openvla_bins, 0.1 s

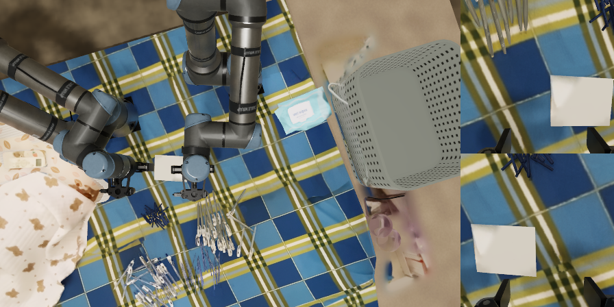R -322 49 1364, 14 5 99, -99 -2 14, 77. L -137 57 1364, -15 5 99, -99 1 -15, 78. Camera 1493, 0 -5 -100

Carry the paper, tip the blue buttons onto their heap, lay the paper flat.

128 128 128 129 128 128 255 128 128 128 128 128 128 255
